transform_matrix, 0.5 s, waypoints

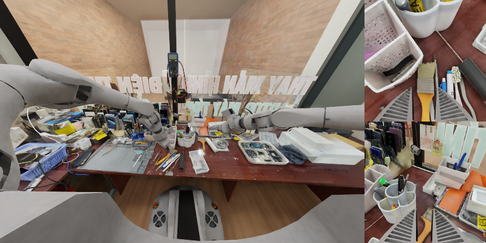R 382 -183 207, 69 42 -58, 52 -85 0, 25. L 315 124 46, 24 -19 -95, -65 -76 -1, 37. Base. Camera -235 25 618, 86 0 -50, 1 -100 0
right matrix: 0.498 0.521 0.693 0.382 0.306 -0.853 0.422 -0.183 0.812 0.002 -0.584 0.207; gripper: 0.025
left matrix: 0.723 -0.649 0.237 0.315 -0.619 -0.761 -0.195 0.124 0.306 -0.005 -0.952 0.046; gripper: 0.037
base: 0.000 0.000 0.000

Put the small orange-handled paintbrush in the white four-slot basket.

right matrix: 0.497 0.522 0.693 0.382 0.305 -0.853 0.424 -0.183 0.812 0.001 -0.584 0.207; gripper: 0.026
left matrix: 0.741 -0.647 0.180 0.318 -0.627 -0.762 -0.161 0.117 0.242 0.007 -0.970 0.030
